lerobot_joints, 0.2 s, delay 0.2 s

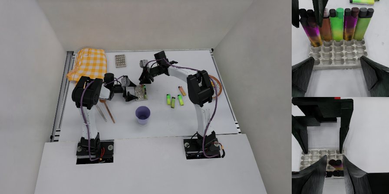R joints 26 127 96 -20 -61 -47, 401 41 92, -12 92 -37, 99 11 -4, 27. L joints -12 122 48 45 70 28, 362 74 27, 10 -98 -17, -99 -10 0, 90. Camera -153 38 917, 47 -3 -88, -4 -100 2
{"right_j1.pos": 25.7, "right_j2.pos": 127.3, "right_j3.pos": 95.7, "right_j4.pos": -20.4, "right_j5.pos": -60.9, "right_j6.pos": -46.8, "right_grip.pos": 28, "left_j1.pos": -11.9, "left_j2.pos": 121.9, "left_j3.pos": 48.5, "left_j4.pos": 44.9, "left_j5.pos": 70.3, "left_j6.pos": 27.8, "left_grip.pos": 94}

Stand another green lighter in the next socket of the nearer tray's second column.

{"right_j1.pos": 20.5, "right_j2.pos": 122.9, "right_j3.pos": 101.6, "right_j4.pos": -37.2, "right_j5.pos": -62.1, "right_j6.pos": -53.0, "right_grip.pos": 37, "left_j1.pos": -12.2, "left_j2.pos": 122.0, "left_j3.pos": 48.3, "left_j4.pos": 42.3, "left_j5.pos": 68.7, "left_j6.pos": 29.1, "left_grip.pos": 93}
